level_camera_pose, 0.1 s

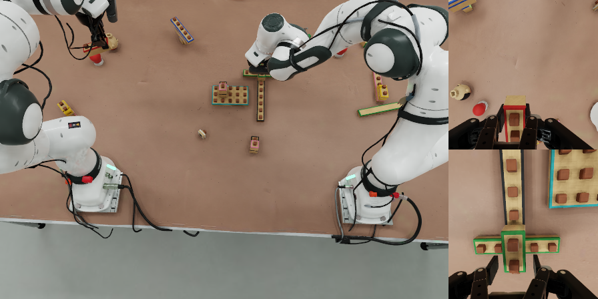R 159 1078 798, 1 98 22, -100 0 6, 56. L -432 838 728, 0 100 0, 20 0 -98, 32. Camera 1138, -1 93 36, 100 1 0
R540769450501598522400500506056 L392710432500600500520500402032

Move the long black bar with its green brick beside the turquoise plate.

R539756441501598519400501505056 L392709432500600500520500402000
